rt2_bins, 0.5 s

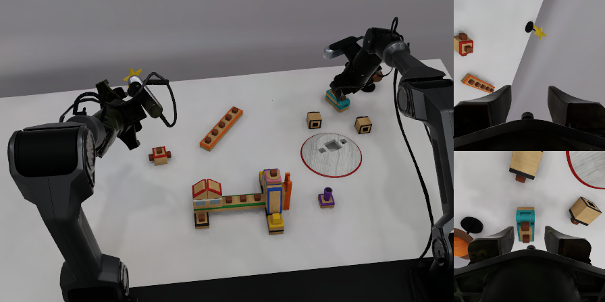R 581 -274 74, 32 13 -94, -40 92 -1, 43. L 404 259 237, 84 -19 -51, 54 37 76, 44. Camera -489 151 1047, 68 -7 -73, -11 -99 0

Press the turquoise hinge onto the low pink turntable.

0 131 125 124 128 128 129 144 128 128 128 128 128 128 142
